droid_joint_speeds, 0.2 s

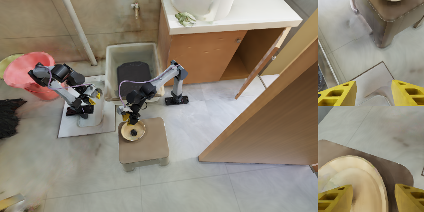R joints 122 93 83 -27 -7 14, -270 -10 266, -53 60 -60, 84 47 -27, 46. L joints -119 65 85 -71 1 1, -129 165 324, -31 -55 -77, -87 49 0, 39. Camera -695 -140 1164, 50 -8 -86, -12 -99 2

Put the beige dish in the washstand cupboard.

[0.01, 0.04, -0.08, 0.11, 0.01, 0.01, 0.53, 0.00, 0.00, 0.00, 0.00, 0.00, 0.00, 0.58]
